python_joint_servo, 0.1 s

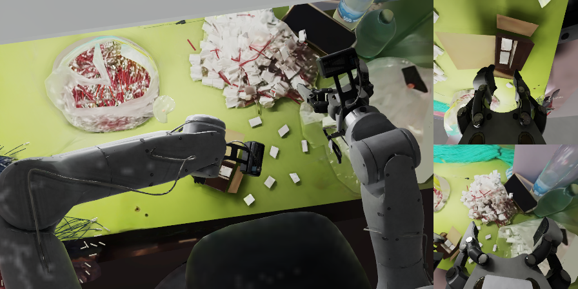R joints -89 -79 92 -126 -77 -3 65, 455 -243 179, 79 12 -60, 15 -99 0, 121. L joints -4 -78 29 -90 23 -24 -54, 341 31 52, 1 0 -100, -94 33 -1, 36. Camera 187 32 1277, 15 -3 -99, -19 -98 0
right.servo_j([-1.550, -1.384, 1.613, -2.201, -1.340, -0.053, 1.127])
right.gripper.move(0.121)
left.servo_j([-0.077, -1.356, 0.510, -1.579, 0.395, -0.427, -0.947])
left.gripper.move(0.036)

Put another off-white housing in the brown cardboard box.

left.servo_j([-0.067, -1.195, 0.505, -1.631, 0.277, -0.231, -0.991])
left.gripper.move(0.029)
